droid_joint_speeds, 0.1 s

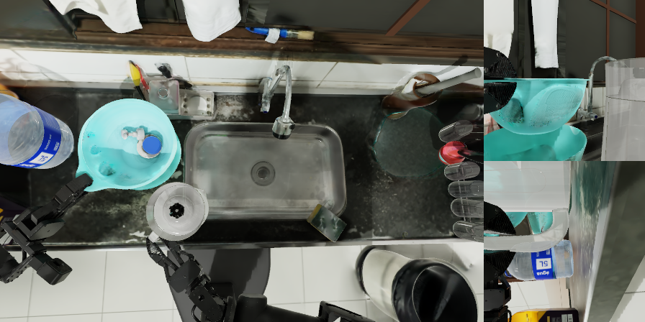R joints 6 -24 74 -111 178 2 33, 212 180 115, 73 68 -11, -68 73 7, 17. L joints 49 57 29 -104 -49 -43 31, 357 314 227, 72 -69 0, 0 -1 -100, 3. Camera 299 5 856, 16 -9 -98, -2 -100 9

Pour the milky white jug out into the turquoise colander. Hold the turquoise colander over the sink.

[-0.02, 0.07, 0.04, 0.05, 0.00, 0.00, 0.00, 1.00, 0.00, 0.00, 0.00, 0.00, 0.00, 0.00, 0.00, 1.00]
